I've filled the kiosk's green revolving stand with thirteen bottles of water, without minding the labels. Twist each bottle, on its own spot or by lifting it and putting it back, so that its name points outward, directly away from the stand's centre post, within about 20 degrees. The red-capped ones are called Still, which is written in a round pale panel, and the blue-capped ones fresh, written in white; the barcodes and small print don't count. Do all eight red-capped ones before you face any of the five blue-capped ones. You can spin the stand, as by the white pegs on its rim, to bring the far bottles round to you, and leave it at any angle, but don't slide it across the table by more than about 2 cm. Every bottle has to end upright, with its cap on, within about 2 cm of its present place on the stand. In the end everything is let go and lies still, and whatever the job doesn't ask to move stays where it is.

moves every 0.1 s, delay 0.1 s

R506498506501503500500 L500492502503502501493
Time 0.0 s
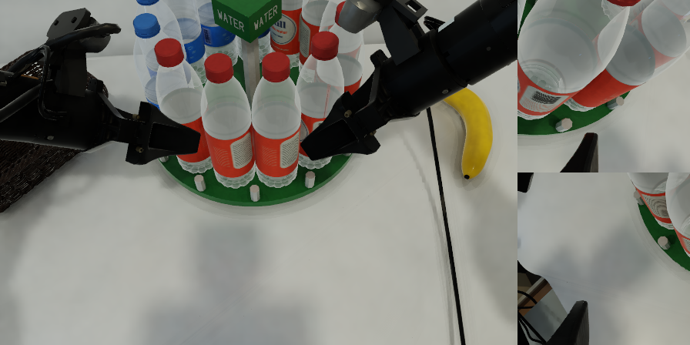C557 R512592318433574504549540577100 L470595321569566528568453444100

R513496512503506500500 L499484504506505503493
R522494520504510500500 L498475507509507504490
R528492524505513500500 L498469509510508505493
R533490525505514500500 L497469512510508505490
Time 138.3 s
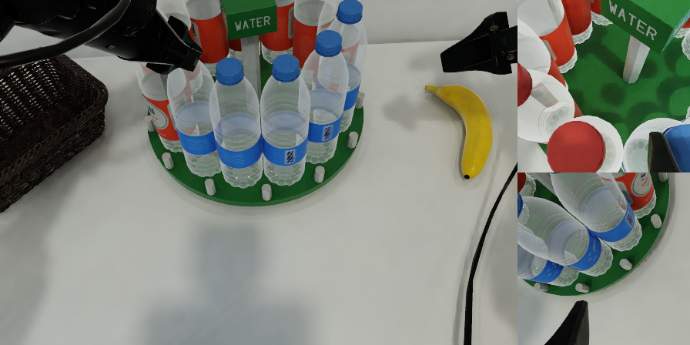C557 R553588339448574543584534543100 L474587345535577553583501444030

L499471508510475495490
L499471507510475496490
L498472506510475496490
L497473507509475496490
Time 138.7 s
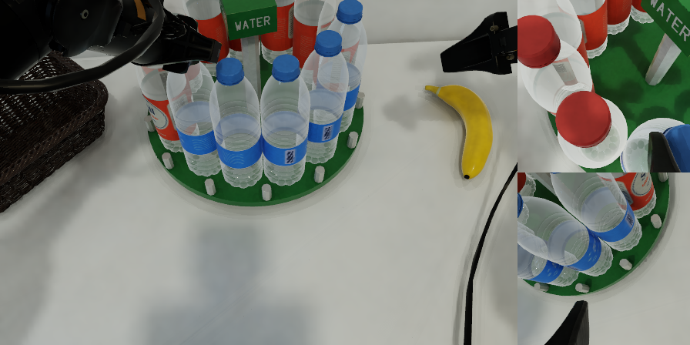C557 R553588339448574543584534543100 L473587345518577561595502470030

L496473508509475497490
L495474507509475497490
L494474507509475498490
L493474506509475498490
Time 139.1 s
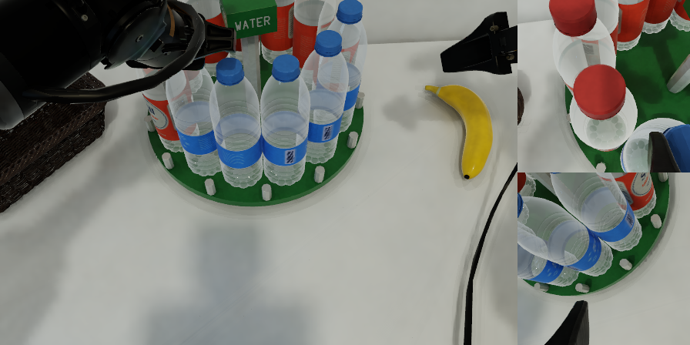C557 R553588339448574543584534543100 L472587345500577564600502498030

L493474506508475499490
L493475506508481499490
L493475505508488499490
L495482505509493499490
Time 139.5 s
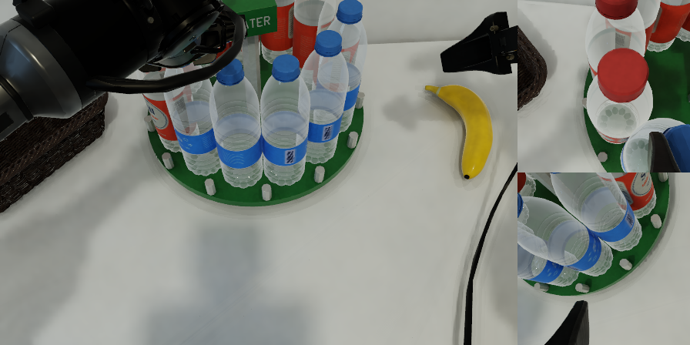C557 R553588339448574543584534543100 L471587345485576563598503520030

L496490506508494500490
L497489506508496500490
L497494504506497500518
L497498502504497500518
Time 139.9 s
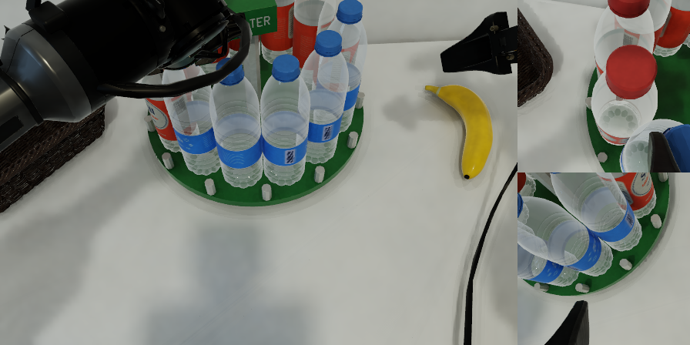C557 R553588339448574543584534543100 L471587345482575564597502525035

L497501501502498500512
L499502500
L499501501501500499500
L503498500502504499500
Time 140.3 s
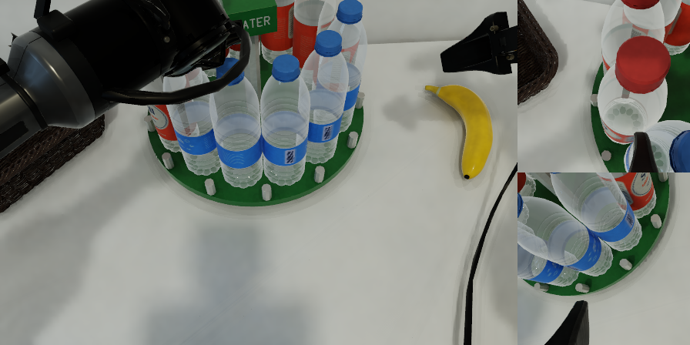C557 R553588339448574543584534543100 L470589345480575563596503527046

L506495498503509499500
L507493497503513499500
L506491498503517499500
L504491500503519499500
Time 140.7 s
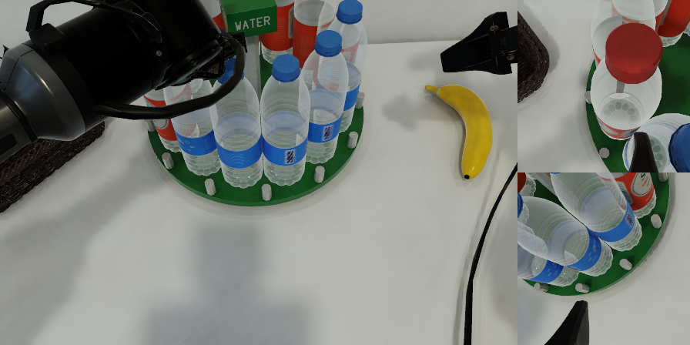C557 R553588339448574543584534543100 L472590343488576564599502516046

L502491501503521499500
L502491502503521499500
L502490502503515499500
L502490502503508499500
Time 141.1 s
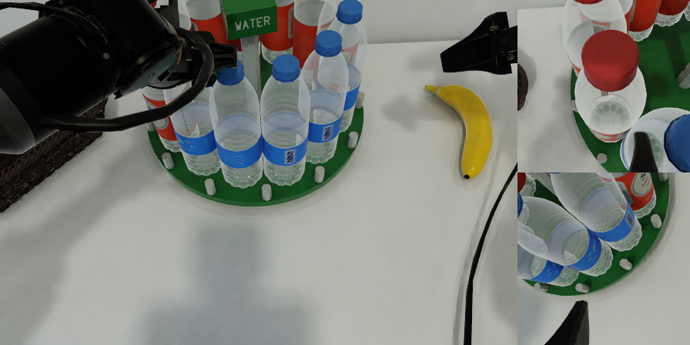C557 R553588339448574543584534543100 L472590343502576565600502494046

L502491502503503499500
L501491502504501499500
L500491502504501499500
L500491502504501499500
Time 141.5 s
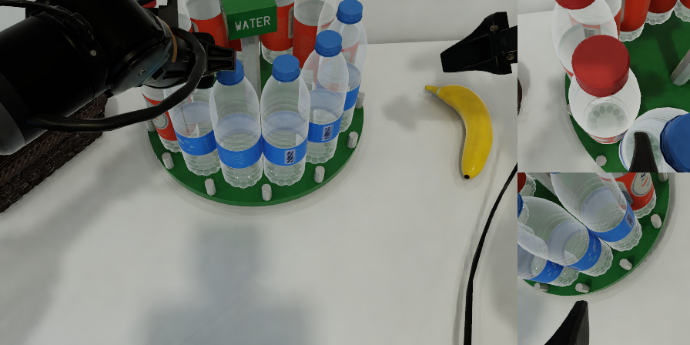C557 R553588339448574543584534543100 L472590343504576565600502492046

L500491502503501499500
L499494502
L499497502
L499497502
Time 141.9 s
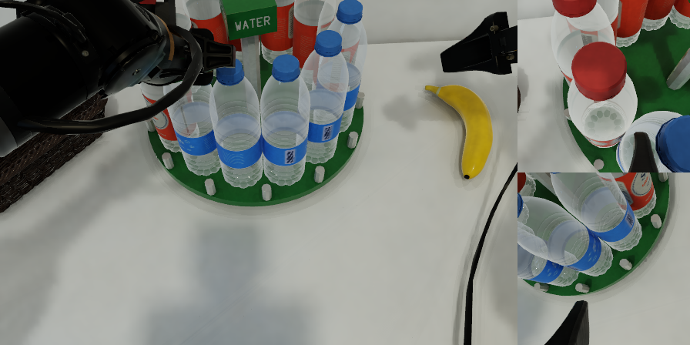C557 R553588339448574543584534543100 L472589343505575566600501491046

L500498501
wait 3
L501499500499506501500
L501499500498511501500
L502500499496516501500
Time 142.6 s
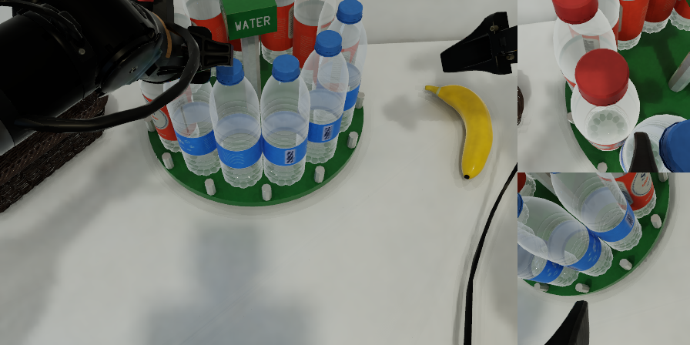C557 R553588339448574543584534543100 L471588344507575566599503486046

L503501498495517500500
L504501497495516500500
L505500497496515499500
L506500499497510499500
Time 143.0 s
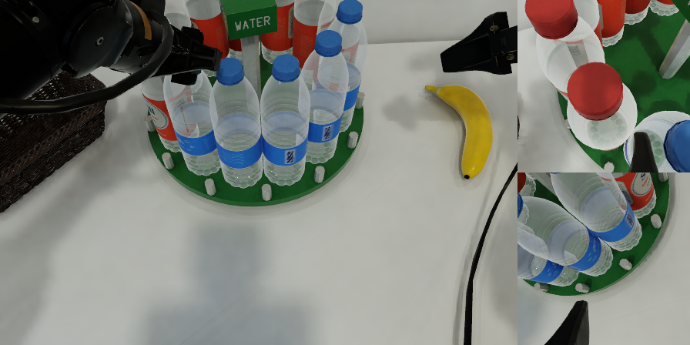C557 R553588339448574543584534543100 L471588344517578560595504469046

L507500501498507499500
L506500501498503498472
L504503501498501498472
L504505500497500498485
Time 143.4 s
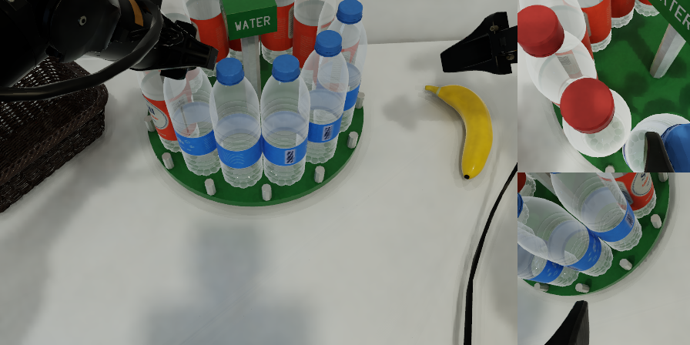C557 R553588339448574543584534543100 L472587344521578559593504463030

L504506500498500499490
L504506500498500499490
L504506499498500499490
L506491505501497497490
L508476510504495496490
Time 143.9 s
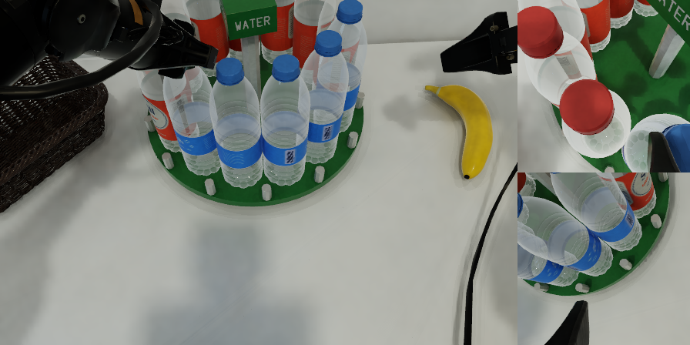C557 R553588339448574543584534543100 L472587344521578559593503463030

L505474510504488496490
L504473507505483496490
L500474505506480496490
L499474505507479496490
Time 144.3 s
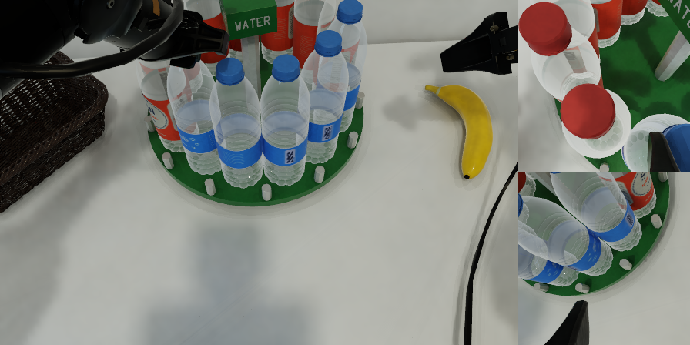C557 R553588339448574543584534543100 L473586346511580559598503478030

L497476505507479497490
L496477504507478497490
L495478502507479498490
L493479501507479498490
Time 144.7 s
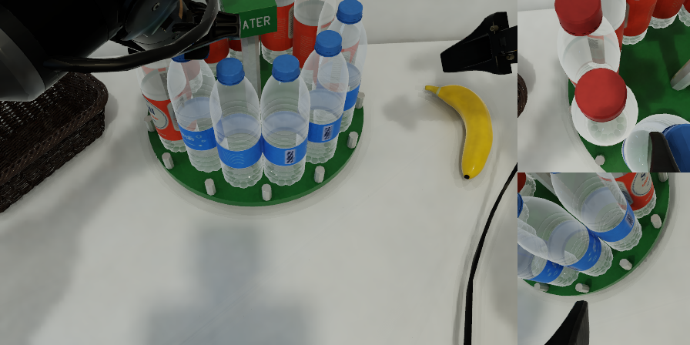C557 R553588339448574543584534543100 L473586346497580560600502502030

L493479502507486499490
L494479502507492499490
L495486503507494499490
L497493503507493499490
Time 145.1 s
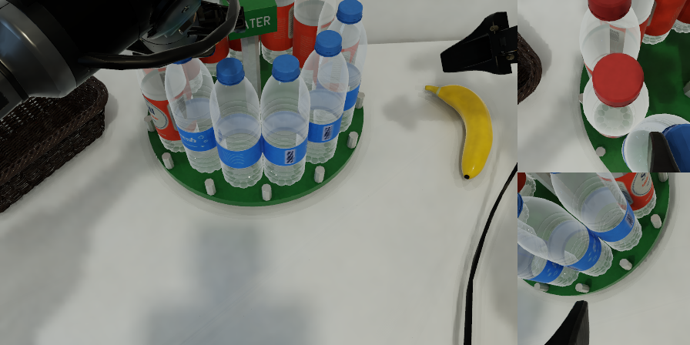C557 R553588339448574543584534543100 L472586346489580559599502515030

L496502500504493500518
L495508496501495500518
L496504496501505501512
L497498496501514501500
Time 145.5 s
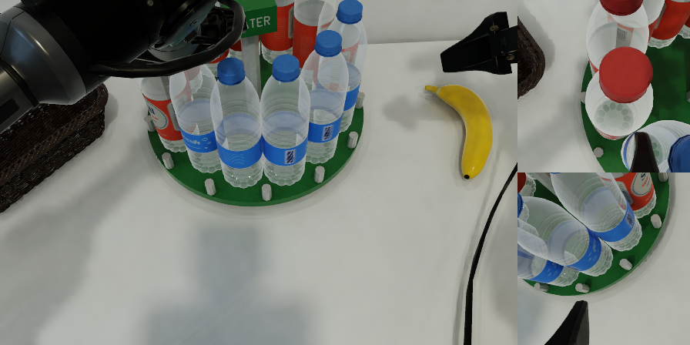C557 R553588339448574543584534543100 L471588346487579560598501520047

L499484497502521501500
L499475497503523500500
L503475494503523501500
L506478492502523501500
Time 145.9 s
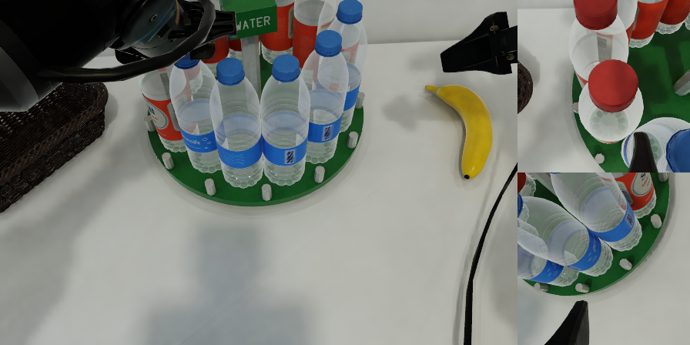C557 R553588339448574543584534543100 L472583345502578563600500496047

L512485489502524501500
L516490487502524500500
L518493485503524500500
L518497485503523500500
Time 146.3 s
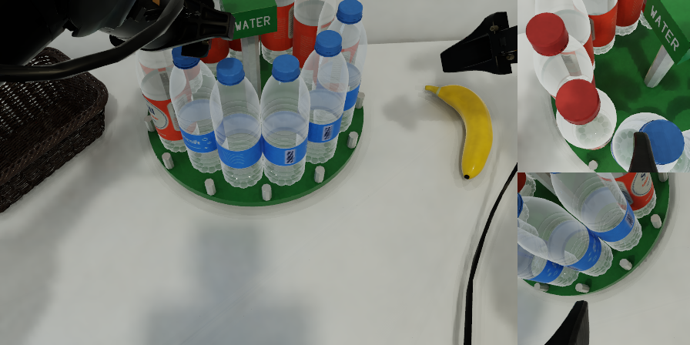C557 R553588339448574543584534543100 L477579342519577561596500471047

L512498489502516500500
L510498490502514500500
L508498491501512500500
L508499491502513500500
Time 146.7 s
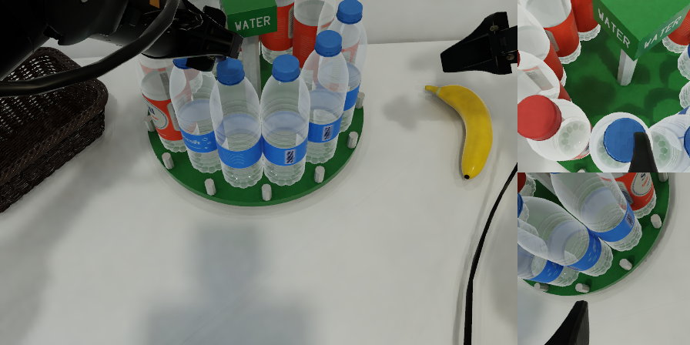C557 R553588339448574543584534543100 L481579339529576557589500454047

L507499492501511500500
L506499492502512500500
L506498492502514500500
L505498493502515500500
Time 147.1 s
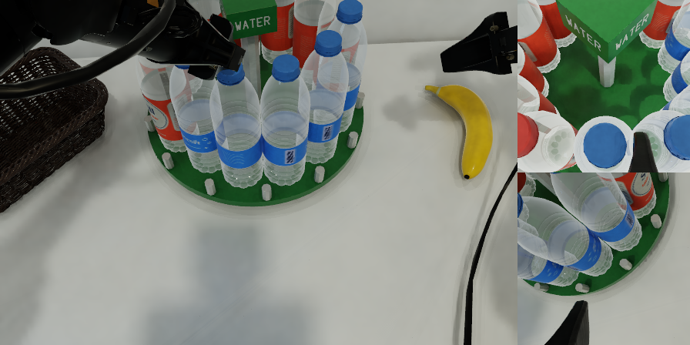C557 R553588339448574543584534543100 L484579337537576553582500442047

L505498493502518500500
L505498493502520500500
L503499494502515500500
L502500494501508500500
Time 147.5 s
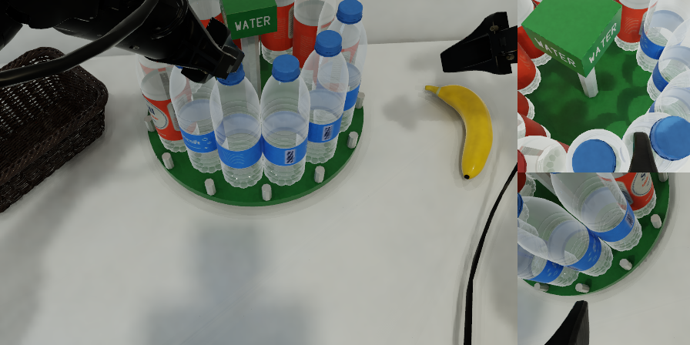C557 R553588339448574543584534543100 L485578336548574547569502428047

L500502495499503501500
L499503496
L498503496
L498503496
L499502496
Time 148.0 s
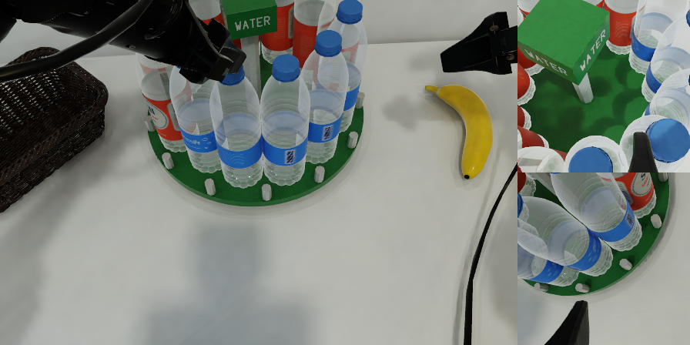C557 R553588339448574543584534543100 L486578336548574546567502426047

L499502497
L499501498
hold
hold
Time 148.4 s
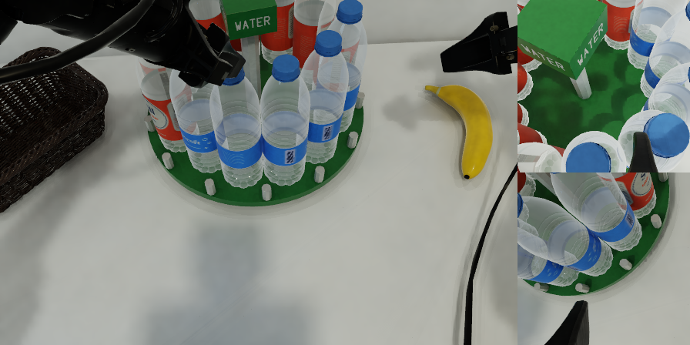C557 R553588339448574543584534543100 L485579335548575545567501426047

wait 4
L500500500500508501500
L501500499499516502500
L502499499499523503500
L503500500498525503500
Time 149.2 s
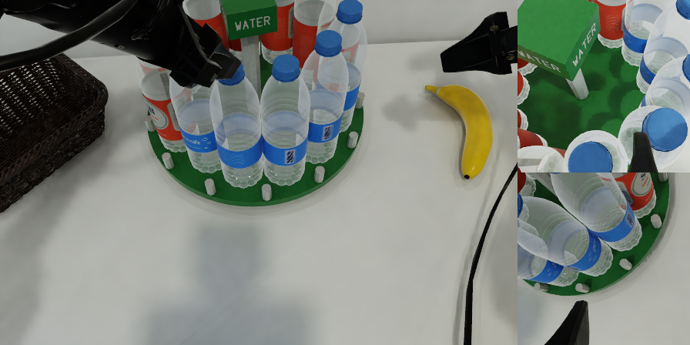C557 R553588339448574543584534543100 L485578334552576538557502418047

L507512504498526503500
L511523508498526503500
L510527508498523503500
L508525507498521503500
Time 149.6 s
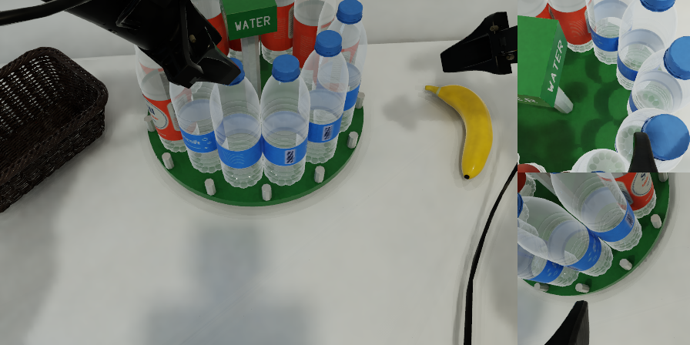C557 R553588339448574543584534543100 L487584336558579521531502405047

L504516504499514501500
L503510502499509500500
L502505501500505500472
L502503501499502500472
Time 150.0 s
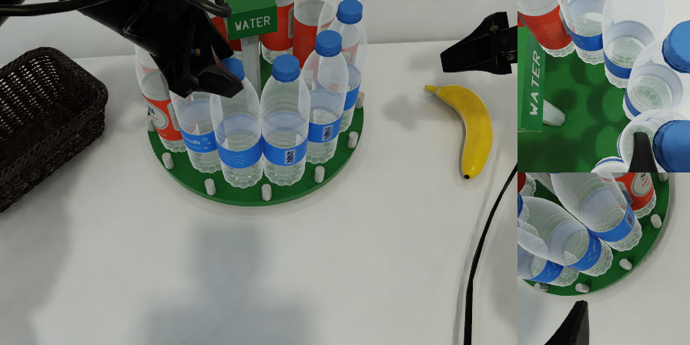C557 R553588339448574543584534543100 L487588336559580513519502402035

L502502501499501500484
L502502501499501500490
L502502501499501500490
L502502501499501500490
